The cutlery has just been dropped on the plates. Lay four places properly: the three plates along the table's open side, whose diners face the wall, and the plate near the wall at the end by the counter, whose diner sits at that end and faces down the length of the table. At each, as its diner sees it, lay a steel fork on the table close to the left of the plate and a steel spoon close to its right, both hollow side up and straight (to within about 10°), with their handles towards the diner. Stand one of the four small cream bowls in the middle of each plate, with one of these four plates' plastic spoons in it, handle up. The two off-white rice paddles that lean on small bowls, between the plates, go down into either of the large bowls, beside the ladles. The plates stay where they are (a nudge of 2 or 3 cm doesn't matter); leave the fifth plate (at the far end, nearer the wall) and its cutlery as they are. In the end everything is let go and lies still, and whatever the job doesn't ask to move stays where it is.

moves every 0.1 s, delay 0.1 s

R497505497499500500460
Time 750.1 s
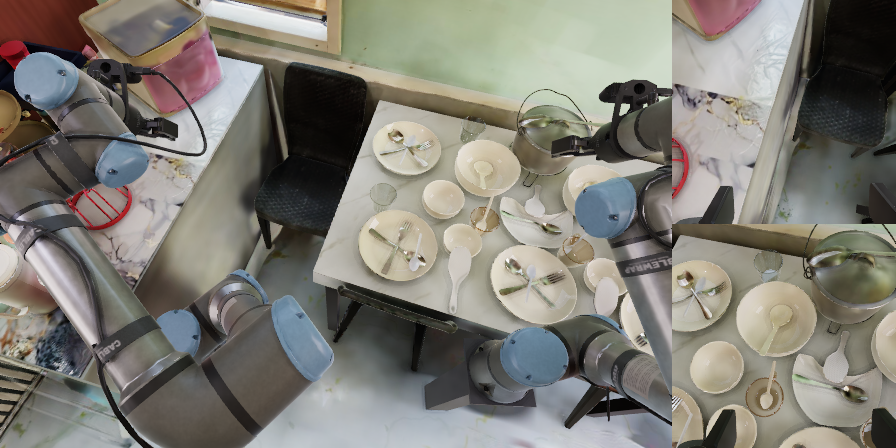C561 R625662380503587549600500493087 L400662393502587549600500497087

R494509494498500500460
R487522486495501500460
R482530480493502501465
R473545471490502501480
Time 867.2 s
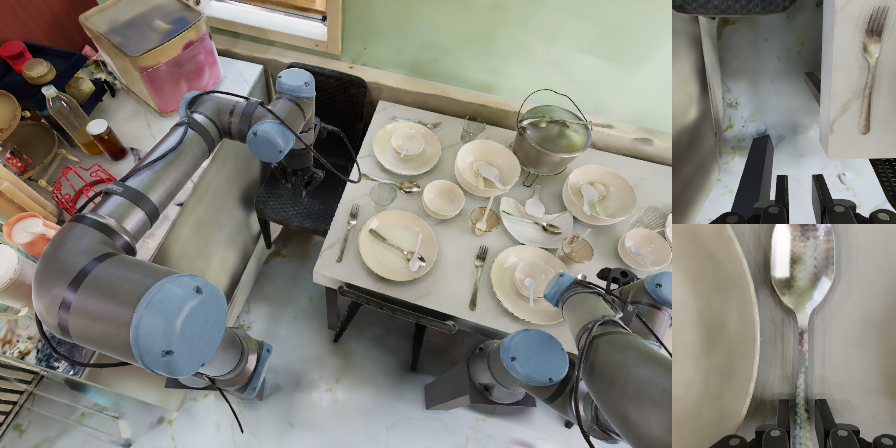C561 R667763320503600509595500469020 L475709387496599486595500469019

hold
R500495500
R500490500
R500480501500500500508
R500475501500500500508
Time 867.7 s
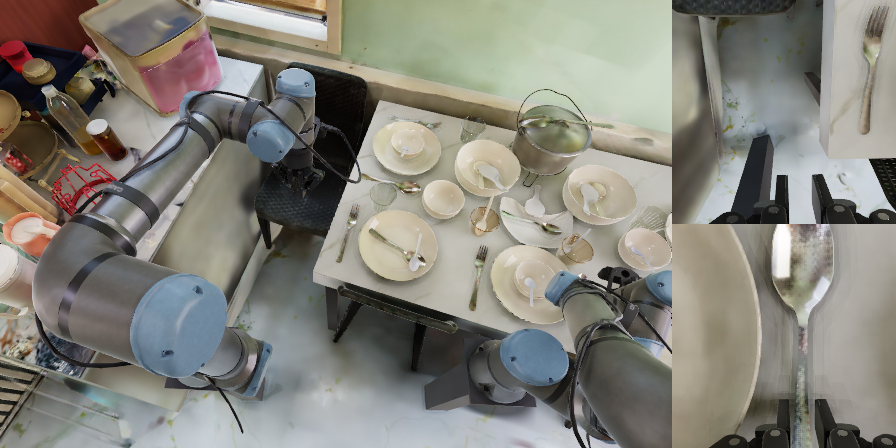C561 R667760320503600509595500469020 L475709387496599486595500469019

R501473501500494500508
R501477501500487499500
R503473501500475499500
R506468501499469498500
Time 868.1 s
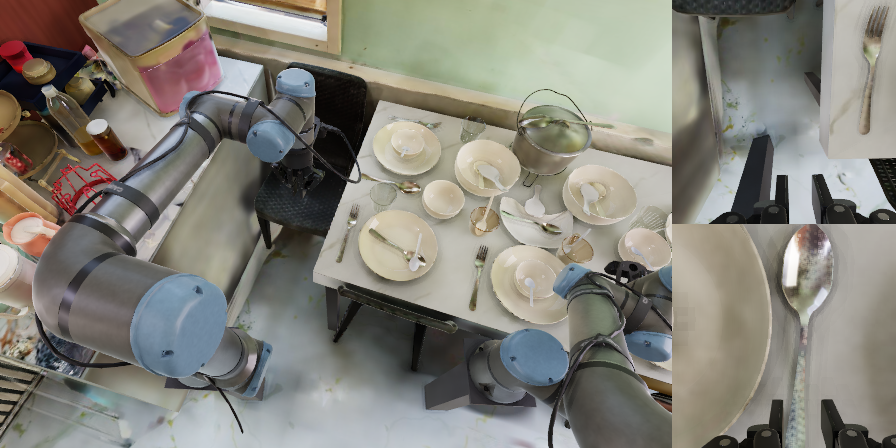C561 R667751320502600509598499483028 L475709387496599486595500469019

R516464500499459498500
R523467499499455498500
R535475498499451498500
R541483499498452498500
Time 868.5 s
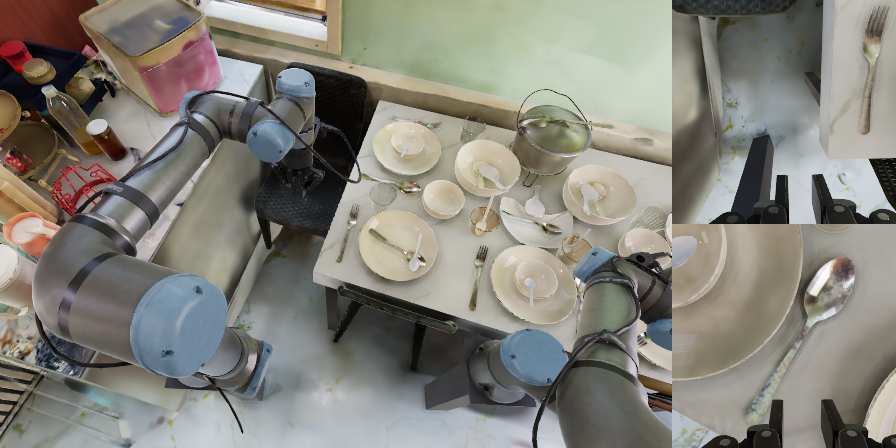C561 R674739320500600508593497536028 L475709387496599486595500469019

R550492499498453498500
R554495499498453498500
R556498498498454498500
R556498498498453498500
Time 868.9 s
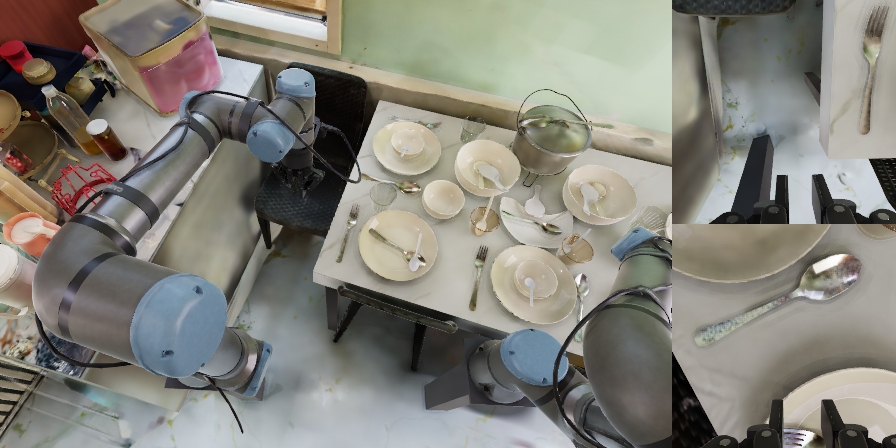C561 R692737319498600505556497583028 L475709387496599486595500469019

R556498498499454498500
R556498499499453498500
R554498498499455498500
R552498499498457498500
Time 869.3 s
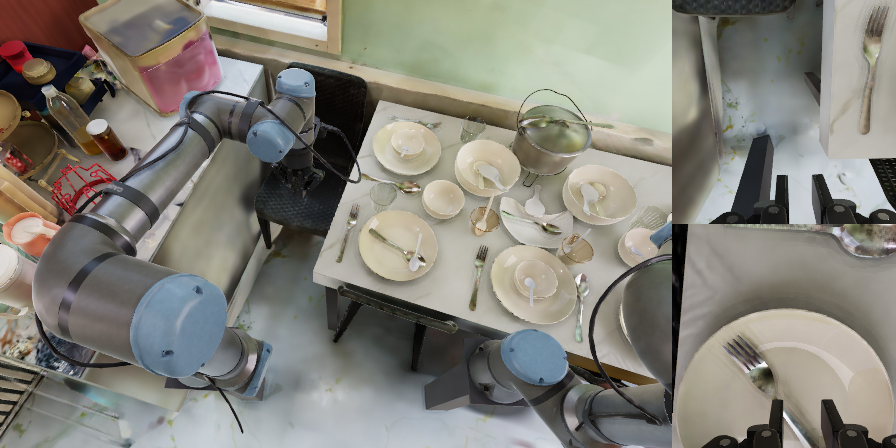C561 R712736318499600502501498600028 L475709387496599486595500469019

R544498498498465498500
R536498499499471499500
R523499499500481499500
R516499499500487500500
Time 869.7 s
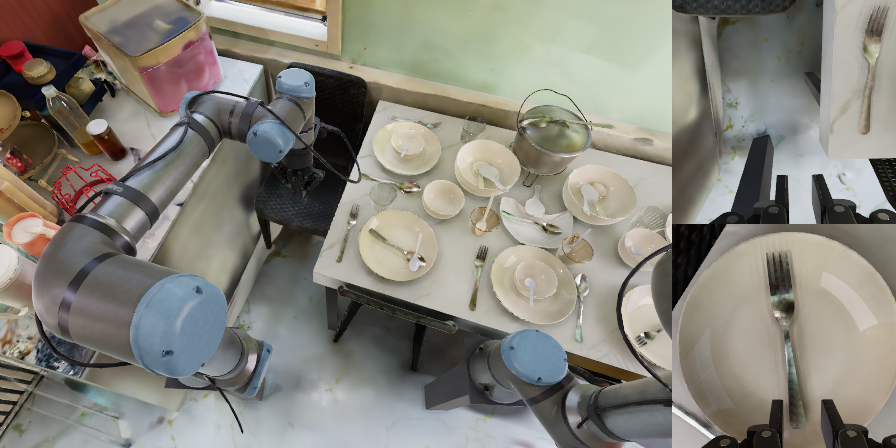C561 R726735317500600500463500593028 L475709387496599486595500469019

R506500500500495500500
R504500500
hold
hold
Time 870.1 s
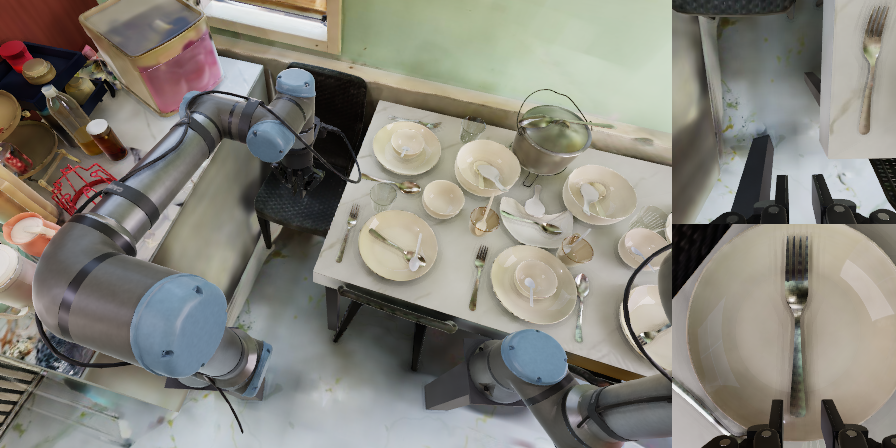C561 R728736317499600500459500591028 L475709387496599486595500469019

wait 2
R500504500
R499509500
R498524499
R497535499
R497548499
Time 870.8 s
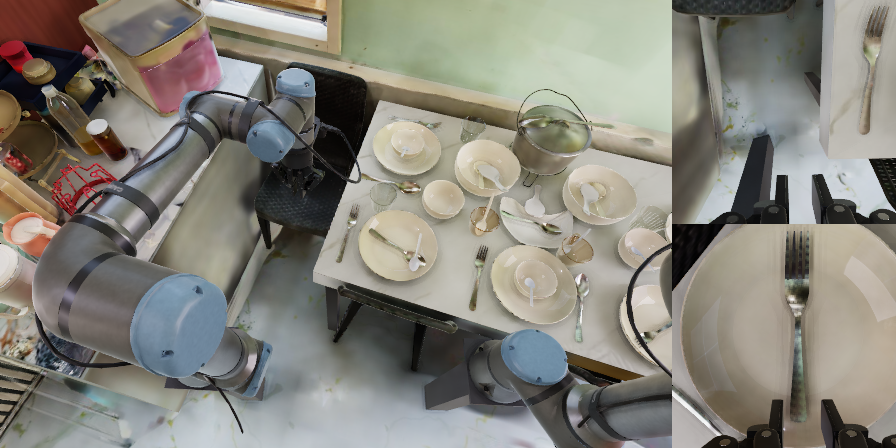C561 R727742317500600500459500591028 L475709387496599486595500469019

R497551500
R498545500
R498535500
R499522500
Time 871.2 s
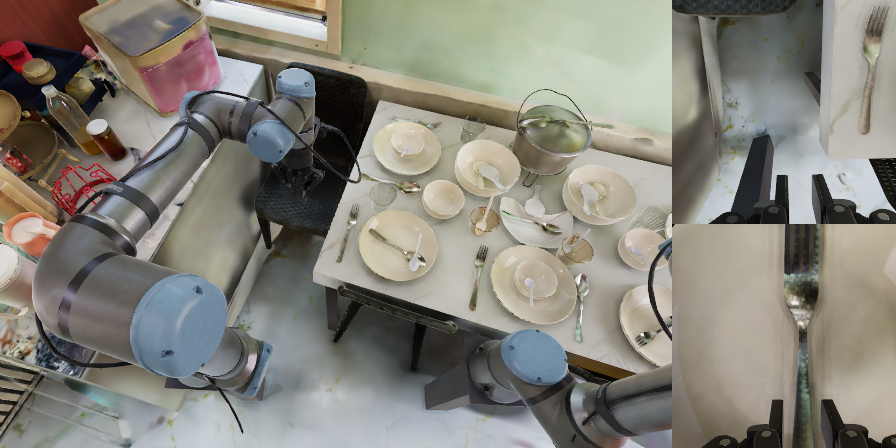C561 R727758317500600500459500591028 L475709387496599486595500469019

R499516500
R499507500500500500472
R499503500500500500472
R499500500500500500473
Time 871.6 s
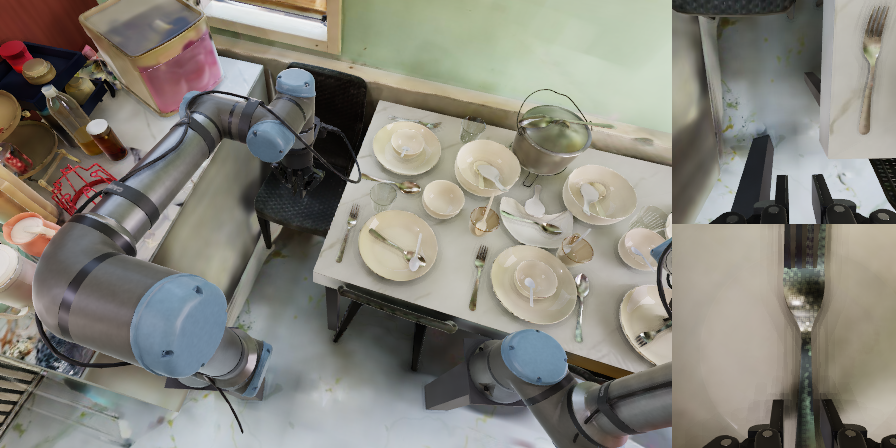C561 R727762317500600500459500591012 L475709387496599486595500469019

R500500501500500500488
R500500501500500500488
R500500500500500500488
R499497500
R499493500
R499489501
R500487501
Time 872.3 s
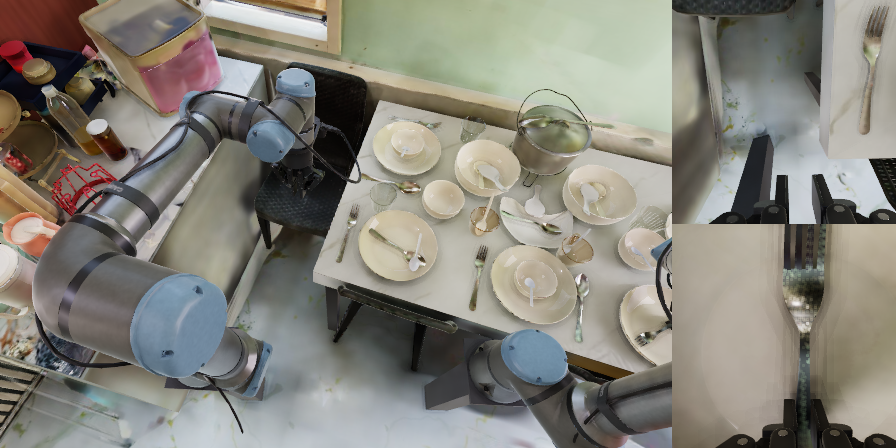C561 R727760316500600500459500591012 L475709387496599486595500469019

R500483501
R500479501
R500468501
R500459501
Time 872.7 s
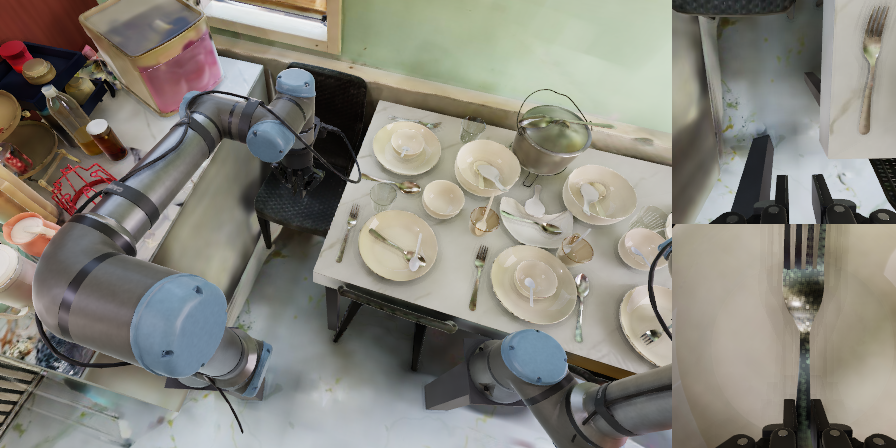C561 R727754317499600500459500591012 L475709387496599486595500469019

R500457501
R500462501
R500475500
R500483500
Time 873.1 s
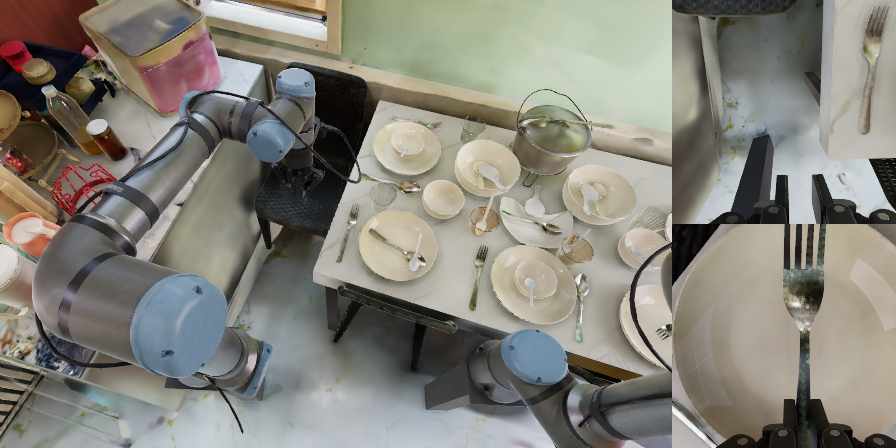C561 R727740317500600500459500591012 L475709387496599486595500469019

R500493500
R500496500
hold
hold
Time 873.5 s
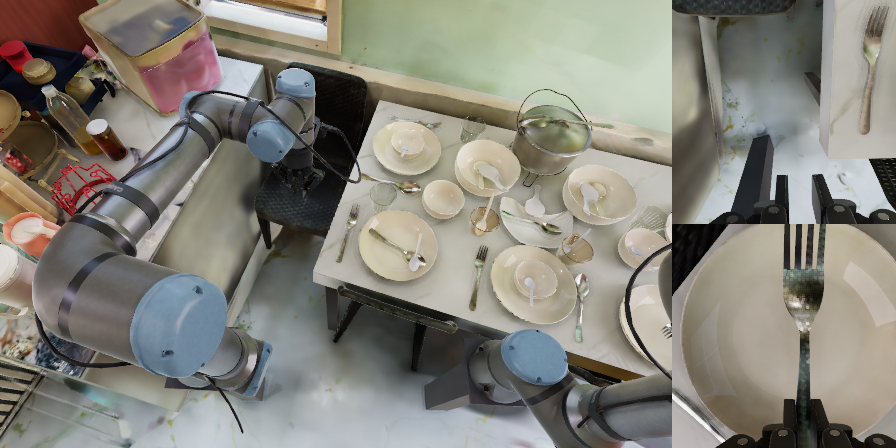C561 R727738317500600500459500591012 L475709387496599486595500469019

hold
R497499500500504500490
R493499500500507500490
R485500500500517500490
R478501499500524500490
R469501499500536501490
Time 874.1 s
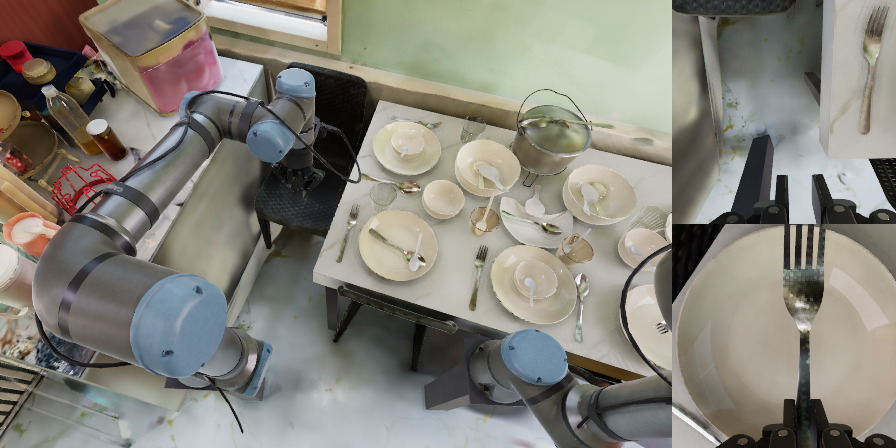C561 R722738317500600500476499597012 L475709387496599486595500469019

R464500498501543501490
R459500498501548501490
R457500498501549501490
R457500499501550501490
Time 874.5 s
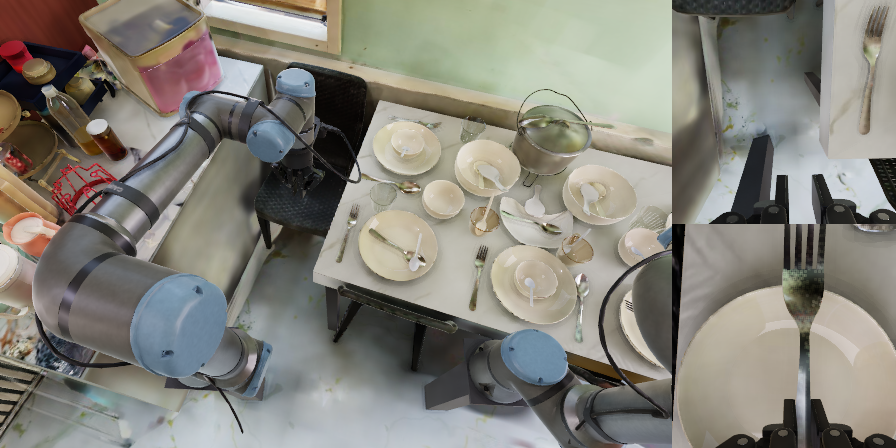C561 R709738316499600502532499595012 L475709387496599486595500469019

R457500499501550501490
R457500498501550501490
R456500498501550501490
R458504498501550501490
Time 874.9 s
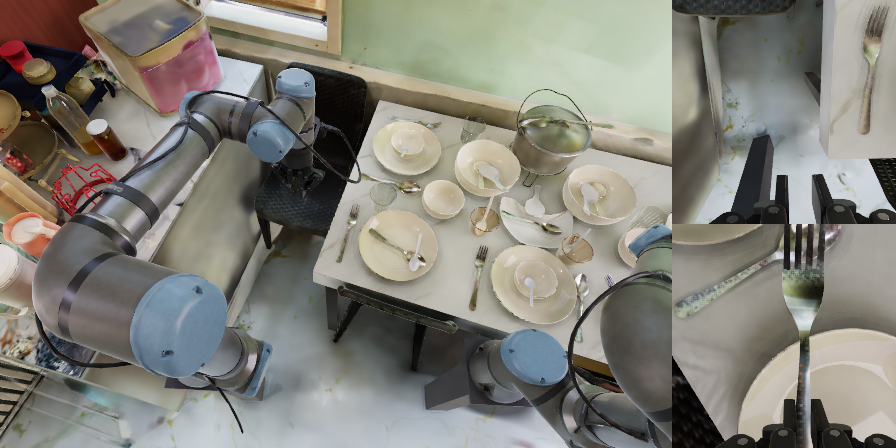C561 R693738316500600504582498557012 L475709387496599486595500469019

R460507499500550501490
R469513499500548502490
R476517499501547501490
R487519499501539501490
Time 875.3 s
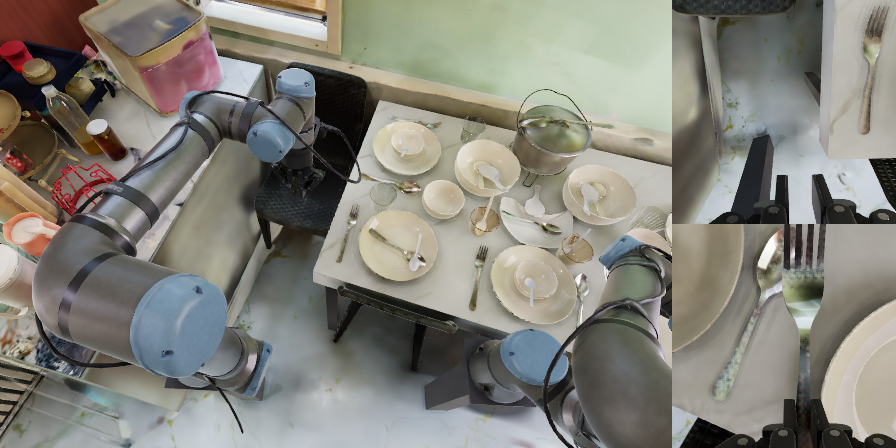C561 R681742315500600504600500500012 L475709387496599486595500469019

R492517500501532500490
R498515500500519501490
R498515500500511500490
R500525500500503500490
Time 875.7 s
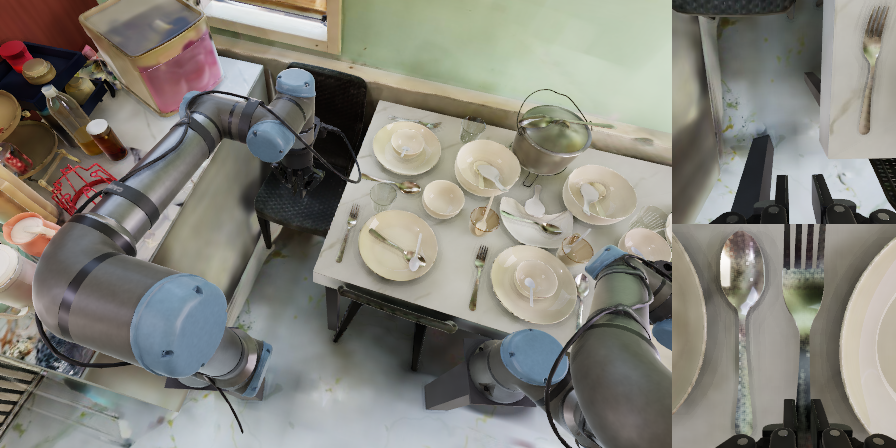C561 R680747315501600504595500470012 L475709387496599486595500469019

R499534500
R500538499
R499534499
R500524500
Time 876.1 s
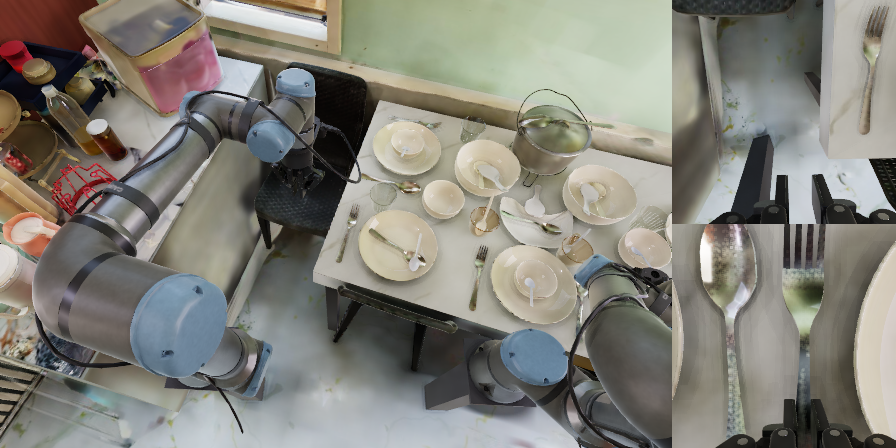C561 R680759316502600505595500469012 L475709387496599486595500469019

R499517499
R500507500500500501514
R499503499500500501509
R500500500500500500509
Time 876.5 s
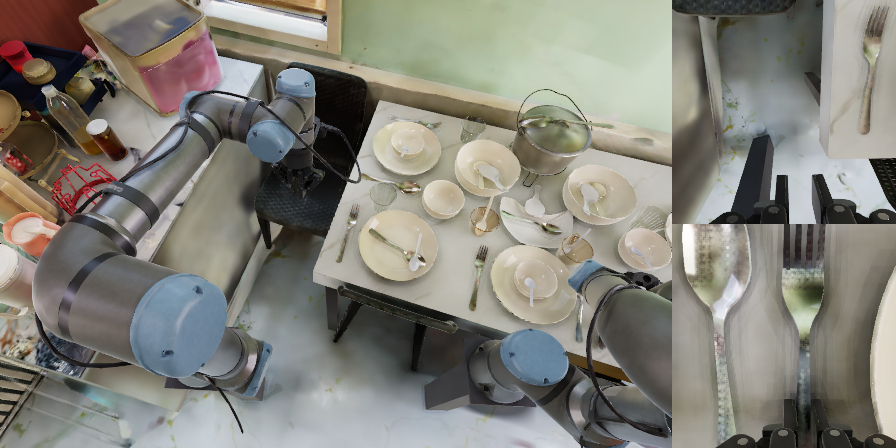C561 R679763315501600505595500469020 L475709387496599486595500469019

hold
hold
hold
hold
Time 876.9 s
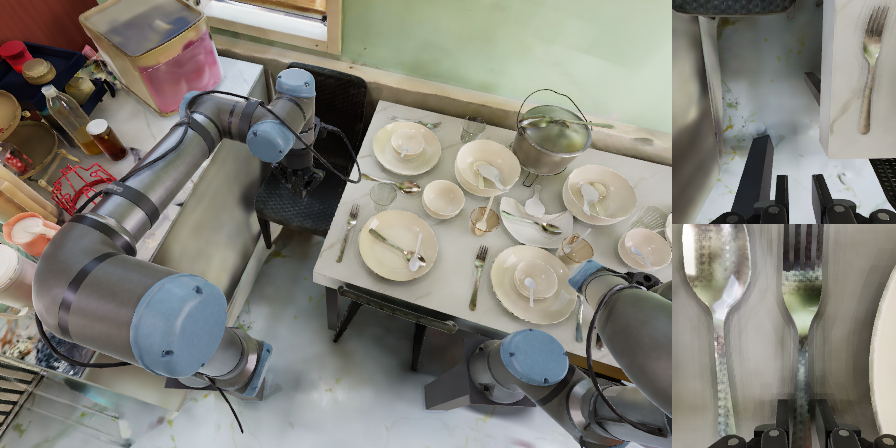C561 R679763315502600505595500469021 L475709387496599486595500469019

R500496500
R500490500
R500475500499500500507
R500463500499500500507
R503449507499500498507
R506444513499500497500
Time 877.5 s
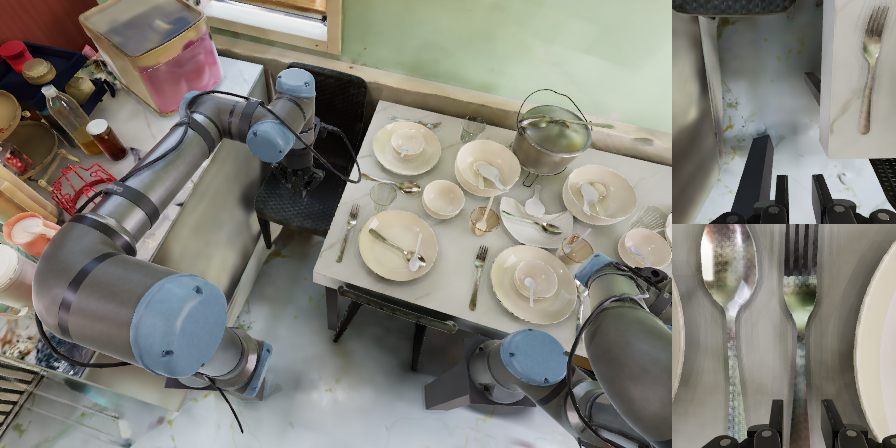C561 R679751315502600503595499469028 L475709387496599486595500469019

R513450530498500496500
R518461542498500497500
R524477559497500497500
R527484567497500497500
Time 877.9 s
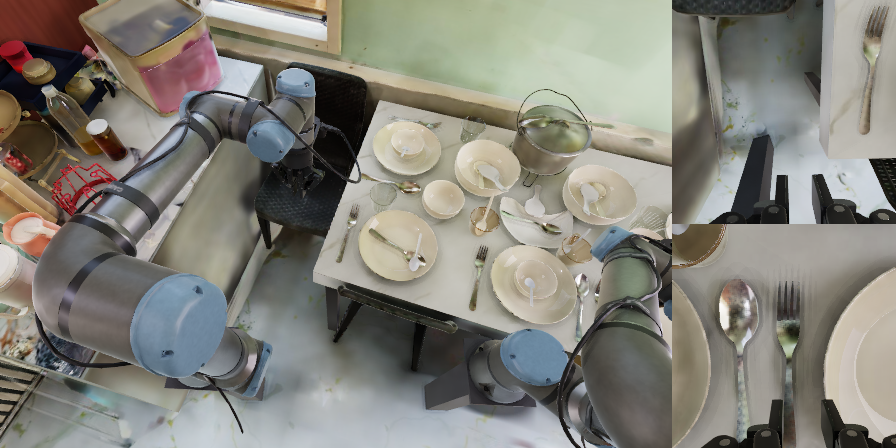C561 R686736329506600501595494469028 L475709387496599486595500469019

R529490573497501496500
R530489574498501496500
R529490571498500497500
R528490568498500497500
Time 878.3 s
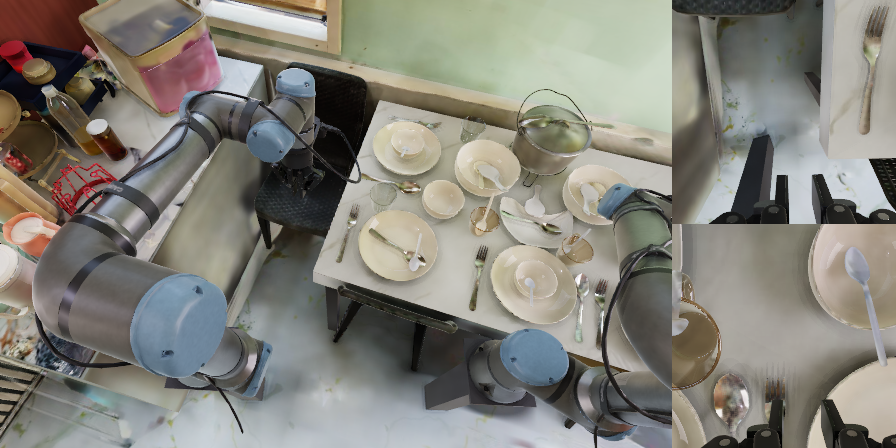C561 R697732355511599498594489469028 L475709387496599486595500469019

R522493556498500498500
R518494546498500498500
R512497529
R508498520
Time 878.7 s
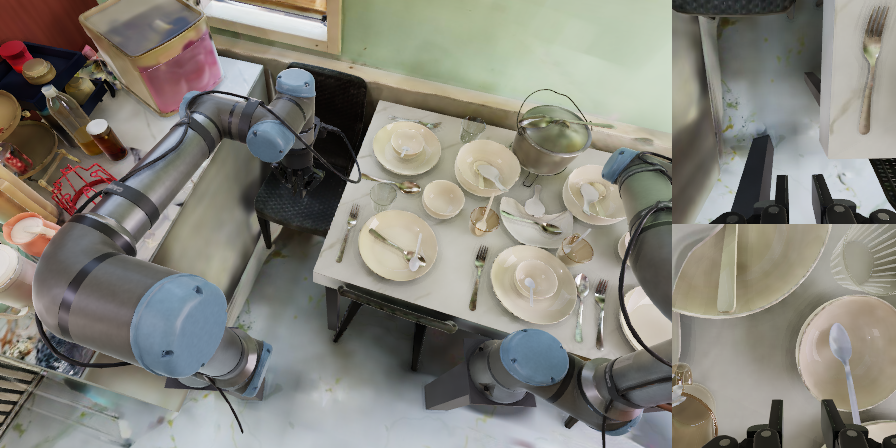C561 R704729373513599496594486469028 L475709387496599486595500469019

R503500508
R501500504
hold
hold
